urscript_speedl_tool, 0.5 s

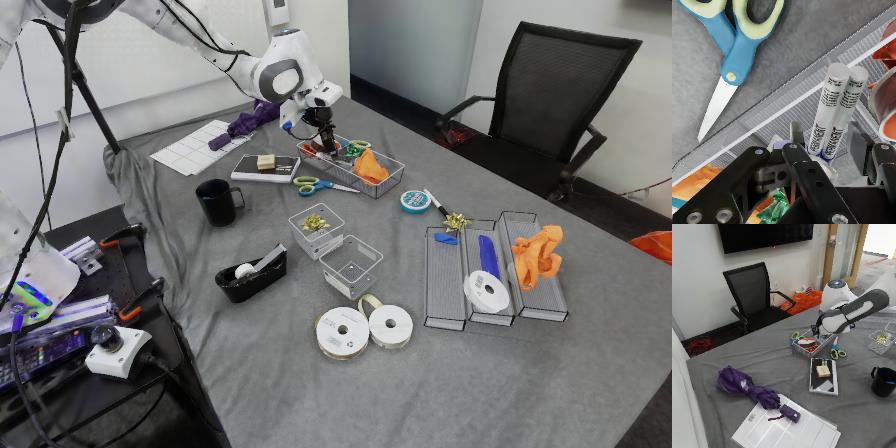R -36 555 918, 26 96 2, -9 1 100, 38. Camera 624, -4 68 74, 100 5 0

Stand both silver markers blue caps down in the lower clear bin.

speedl(in_tool([0.000, -0.001, 0.030, 0.00, 0.00, -0.01]), a=5)
rq_move(145)
